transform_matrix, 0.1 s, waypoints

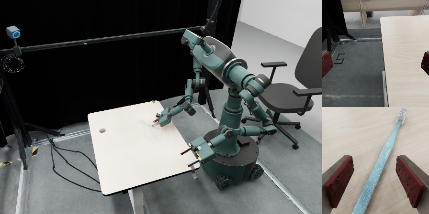R 417 -67 34, 70 -34 -63, -46 -89 -3, 40. L 393 413 134, 93 -1 -37, -2 -100 -3, 86. Camera 848 1237 1120, -29 -77 -56, -94 35 0
right matrix: 0.549 -0.456 0.701 0.417 -0.308 -0.890 -0.337 -0.067 0.777 -0.031 -0.629 0.034; gripper: 0.040
left matrix: 0.368 -0.019 0.930 0.393 -0.031 -0.999 -0.008 0.413 0.929 -0.026 -0.368 0.134; gripper: 0.086

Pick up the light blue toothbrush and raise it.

right matrix: 0.559 -0.444 0.700 0.415 -0.305 -0.895 -0.325 -0.066 0.771 -0.032 -0.636 0.025; gripper: 0.041
left matrix: 0.368 -0.019 0.930 0.393 -0.029 -1.000 -0.008 0.413 0.929 -0.024 -0.368 0.135
